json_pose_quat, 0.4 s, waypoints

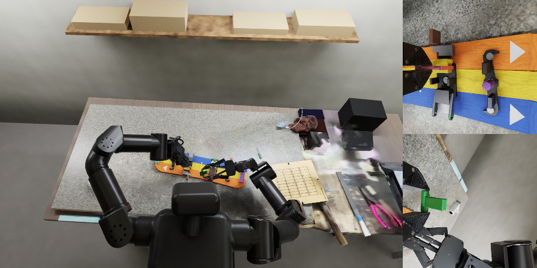R 349 -30 160, -18 97 -16, 87 24 44, 32. L 431 72 79, 1 -33 -94, 98 -17 7, 6. Camera -151 -37 1344, 53 2 -85, 5 -100 0
{"right": {"position": [0.349, -0.030, 0.160], "rotation": [0.389, -0.340, -0.683, -0.516], "gripper": 0.032}, "left": {"position": [0.431, 0.072, 0.079], "rotation": [0.133, 0.758, 0.630, -0.106], "gripper": 0.006}}

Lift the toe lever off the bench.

{"right": {"rotation": [0.390, -0.341, -0.683, -0.516], "gripper": 0.000}, "left": {"position": [0.423, 0.074, 0.079], "rotation": [0.183, 0.762, 0.618, -0.064], "gripper": 0.000}}
